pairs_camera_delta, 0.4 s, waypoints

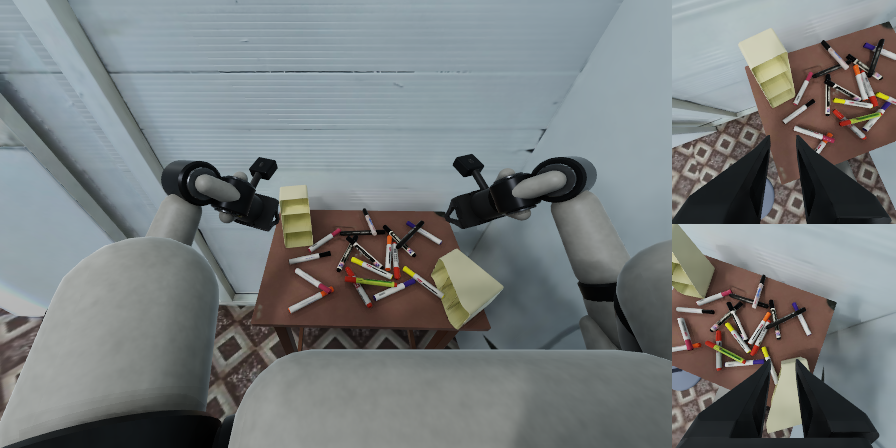R 276 -19 594, -19 19 96, 94 -25 24, 30. L -154 -14 597, 20 20 96, 94 24 -25, 30. Base. Camera 641, 0 -70 -72

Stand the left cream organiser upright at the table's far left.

R: position x=+0 y=+0 z=+0 grip=+1 | L: position x=+0 y=+0 z=+0 rotation rx=+0.0 ry=+0.0 rz=-0.1 grip=-1 | base forward=+20 left=+1 turn_left=-0.1
